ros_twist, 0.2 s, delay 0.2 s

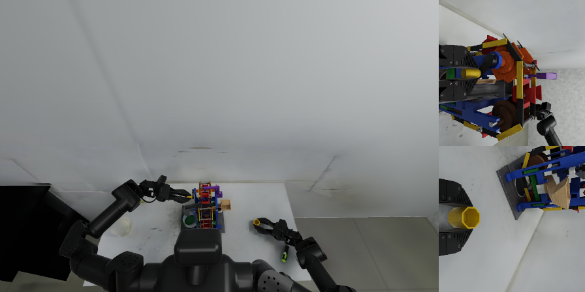R 319 -326 51, 49 71 -51, 82 -57 0, 36. L 404 87 243, 4 -86 -50, -100 -5 0, 16. Camera -91 -56 1232, 67 -3 -74, -2 -100 2

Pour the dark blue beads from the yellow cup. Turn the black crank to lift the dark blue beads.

right_twist: {linear: {x: 0.000, y: -0.001, z: -0.017}, angular: {x: 0.00, y: 0.00, z: 0.00}}
right_gripper: {position: 0.000}
left_twist: {linear: {x: -0.011, y: -0.001, z: 0.009}, angular: {x: -0.02, y: -0.01, z: -0.01}}
left_gripper: {position: 0.010}
